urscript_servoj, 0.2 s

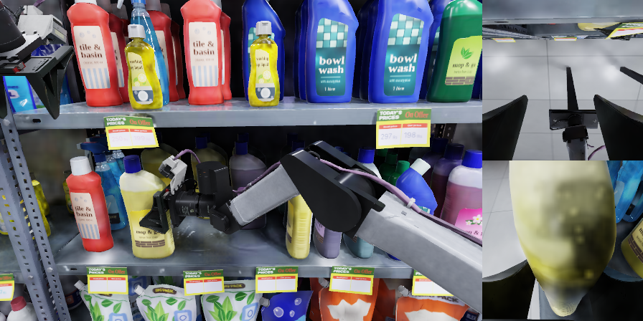R joints 49 163 121 39 -31 -2, 402 264 -259, 17 98 -5, 99 -17 1, 58. L joints 12 85 111 -88 5 11, 270 379 24, 48 2 -88, 0 -100 -2, 87. Camera -143 5 76, 94 5 -33, 4 -100 -2
servoj([0.8522, 2.8390, 2.1037, 0.6792, -0.5428, -0.0369]) # right
rq_move(84) # right
servoj([0.2065, 1.4811, 1.9443, -1.5389, 0.0806, 0.1886]) # left
rq_move(0) # left

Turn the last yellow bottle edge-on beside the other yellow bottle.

servoj([0.8526, 2.6779, 1.8478, 0.7851, -0.3352, -0.0139]) # right
rq_move(203) # right
